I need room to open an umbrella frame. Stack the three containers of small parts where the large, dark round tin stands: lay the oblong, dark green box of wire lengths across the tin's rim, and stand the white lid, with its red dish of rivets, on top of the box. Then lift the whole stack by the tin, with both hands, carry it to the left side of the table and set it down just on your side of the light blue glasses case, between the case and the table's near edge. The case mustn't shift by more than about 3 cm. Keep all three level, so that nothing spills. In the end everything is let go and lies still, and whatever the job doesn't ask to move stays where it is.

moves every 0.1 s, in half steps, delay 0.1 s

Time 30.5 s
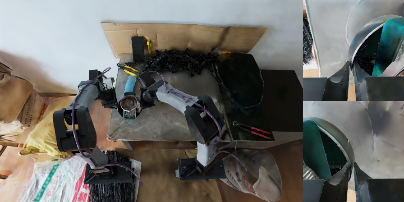C563 R487699344466591524594534502008 L454698344535591523593463505007

R494484501 L495490495505500497494
R496484503 L495490497505500497494
R499486504 L498492500
R501486504 L500494502
R501488506 L500494502
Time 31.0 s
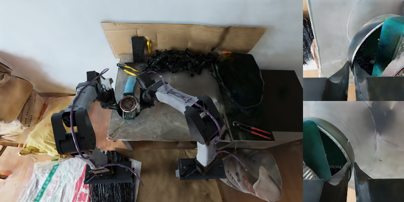C563 R486699343465591523594535503008 L453697343536590524592462506007

R501488506 L502496502
R501488504 L502496502
R501488504
R501492504
R500494502
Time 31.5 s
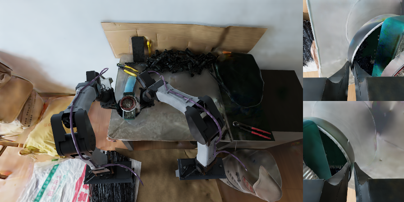C563 R486698344464590524593536503008 L453696344536590526592461505007

R500494502
R500494502
R500494500
R498494502
R498496500
R498496502
R498496500
R498496500 L498504498
R498496500
R498496500
R498496500
R498514500 L500520500
R498528500 L500534500
R498530498 L499536496
R499536494 L498542490494500501494
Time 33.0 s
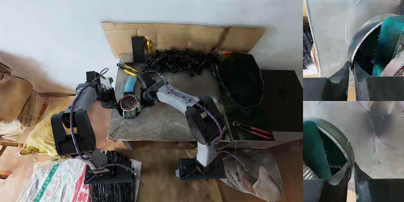C563 R486699345464590526593536503008 L454698345537588528592460503007

R496538493 L498544492493500504494
R496540493 L498546490493500504494
R496542491494498499492 L496546489490500502494
R496544491494498499492 L496546489489498504494
R494546491492498500492 L494548489489498504494
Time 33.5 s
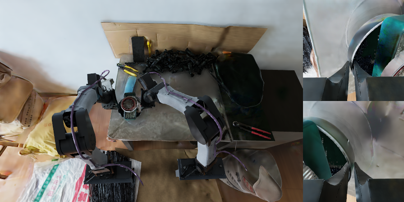C563 R487702345464589527593536503009 L454701345539587530591459501007

R494548489492496500492 L493550487489498504494
R494548489491496498492 L493546485489498506494
R492542489491496498492 L493540485489496506494
R492536489492496500492 L493534485489496506494
R492534489492498500492 L491532488489496506494
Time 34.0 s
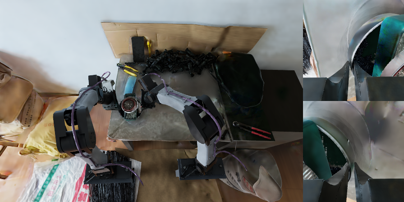C563 R487704345465590527593536504009 L455704345539587530591459501007

R492534489492498500492 L491530488487496507494
R492534489492498500492 L491530488487496507494
R494528489494498499492 L493526487489496506494
R496518493 L496514491493498504494
R497510495 L497508495
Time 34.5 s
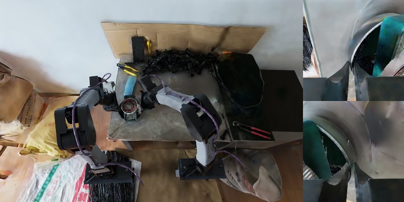C563 R486707344464590524593536503009 L454707344537589526592461503007

R499506496 L498504498
R499506496 L498504498
R499506496 L498504498
R499506496 L498504498
R500506498 L498504498
R502506500 L498504498
R502506500
R502506500 L500504498
R502506500
R504506499 L500504498
R504506499500500498514 L500502498498498500516
R504506499500500498514 L500502498498498500516
R505506497499500496511 L502500500500500498512
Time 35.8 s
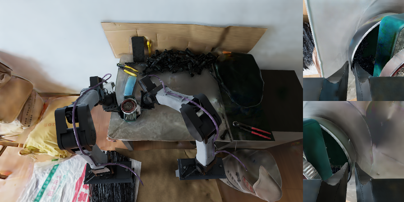C563 R486707345463589525593537503021 L452709343533591525594465504021

R505506497 L513490501502500491500
R505506497 L515488503502500491500
R505506497 L513490503502500491500
R506488501502500502500 L507474507509500492500
R507470503505500505500 L504458511515500493500
R507448505510498508500 L497436515522500496500
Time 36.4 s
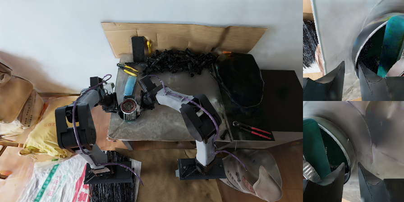C563 R486708344464590524593537503021 L452708343534591525593464505022

R506422509515498511500 L492418520526502499500
R520398498512498510500 L484408501518502498500
R534388485507498505500 L477402486507502496500
R539388473502498502500 L468392482504502497500
R536386474502498502500 L465386487504504497500
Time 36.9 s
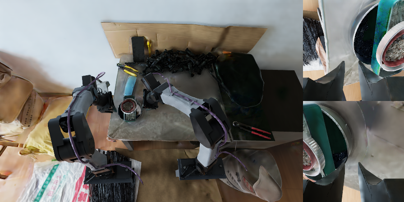C563 R493696339466591522594534502021 L447695337534591524593463507022

R520396490507498505500 L473404495508506498500
R509406502510498510500 L478426504512506498500
R500430508512498510500 L490450510514504499500
R496448511510498510500 L497462515514504499500
R492454512510498508500 L503466516514504499500
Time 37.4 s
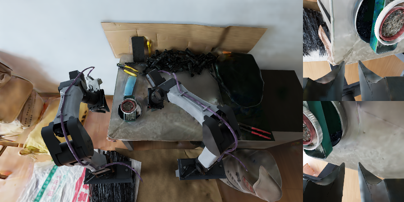C563 R498688336468593520595533501021 L443686334535591521592463507022

R492456512510498508500 L503466516514502499500
R491456514512498510500 L503466516512502500500
R491456514512498510500 L503466516512500500500
R492462512510498508500 L503472514512500500500
R494472509507498507500 L504484507506500499500
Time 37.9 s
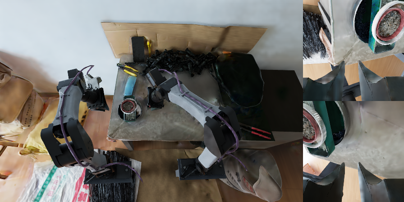C563 R497683337465591523594535503021 L443682336535590525593463505022

R499490504 L503494504
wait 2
L502504500
L502504500
L500504498
L500504498
L500504500
L500504500
L500504500
L500504500
L500504500
hold
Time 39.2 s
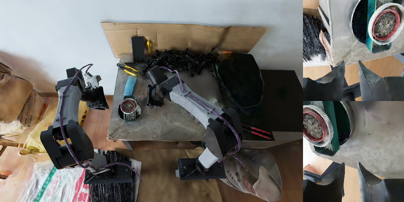C563 R497682337464590524593537504021 L443681336536590526592462504022

hold
hold
hold
hold
hold
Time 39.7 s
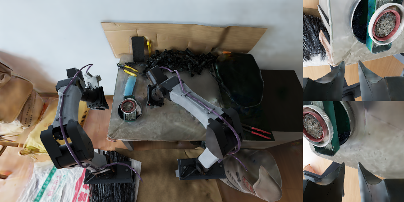C563 R497682337464590524593537504021 L443682336536590526592462504022

hold
hold
hold
hold
hold
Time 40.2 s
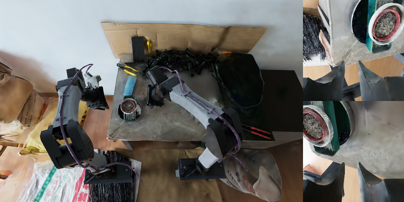C563 R497682337464590524593537504021 L443682336536590526592462504022

done
